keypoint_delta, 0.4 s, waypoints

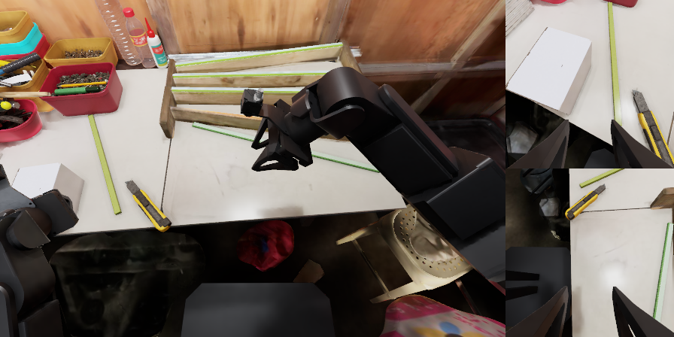R 11 338 233, -64 77 -1, -1 0 100, 46. L -376 405 159, -37 71 60, 85 1 52, 42. Base. Camera 535, 0 85 52, 100 0 0

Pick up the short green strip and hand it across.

R500500500500500495500500504 L500500501496499497503499502 B520498497
